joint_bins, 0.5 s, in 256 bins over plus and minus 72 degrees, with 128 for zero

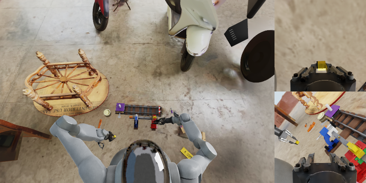R joints -34 51 -16 55 40 -23 -70, 425 -130 185, 1 89 -45, 65 -35 -68, 39. L joints -25 -43 129 -99 113 -4 6, 299 256 110, 12 -26 -96, 92 40 0, 24. Camera 46 17 1541, 47 1 -88, 0 -100 -1

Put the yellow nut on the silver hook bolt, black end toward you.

122 129 131 125 138 123 126 106 133 126 119 127 131 134 129 0
